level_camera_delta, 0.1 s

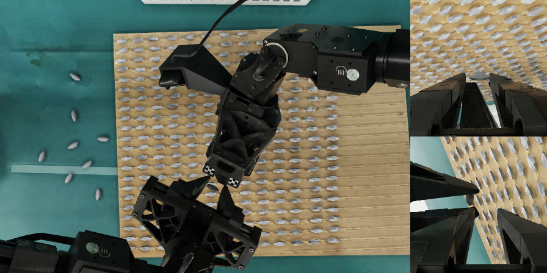R 9 597 -14, -29 73 -62, 34 69 64, 15. L -11 600 -44, 21 89 41, -90 1 44, 17. Camera 686, -3 100 5, 100 3 0

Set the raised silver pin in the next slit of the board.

R494493496500499503501 L504501506502502500496
